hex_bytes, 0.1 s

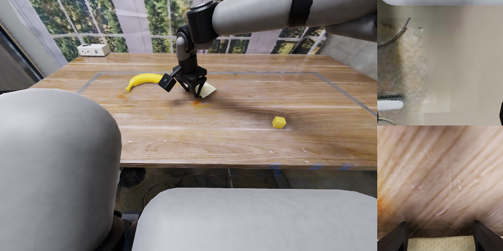R 16 275 432, 15 98 12, -64 1 77, 48. L -210 667 43, -1 100 -3, 0 -3 -100, 89. Base. Camera 289, 0 73 69, 100 -1 0

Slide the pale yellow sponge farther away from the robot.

7CF7FA80C7FF7FB7F0740800800800800800800027800800800
